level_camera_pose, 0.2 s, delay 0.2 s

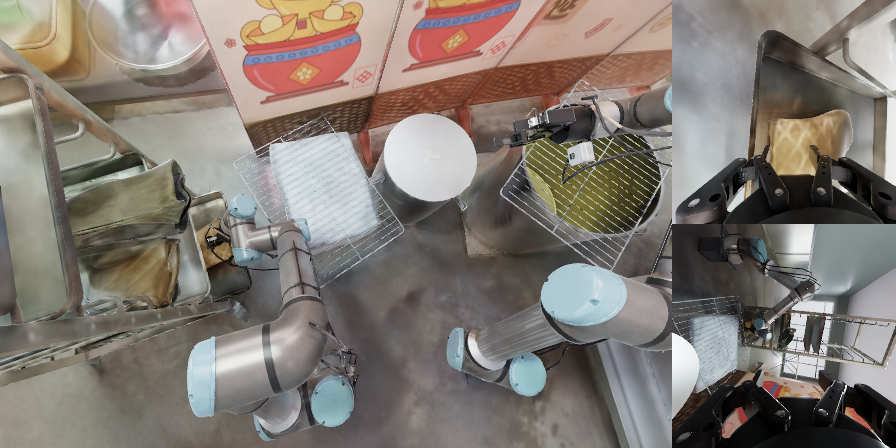R 403 579 335, -98 15 -12, -13 -98 -15, 88. L -350 1092 161, -45 86 -23, -78 -51 -37, 65. Camera 1302, 6 97 22, 100 -6 0
R601645334402515488487402485088 L412773290455586477422449463065

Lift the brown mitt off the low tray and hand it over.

R599646331401507486494400499087 L408775287460589480420455461088
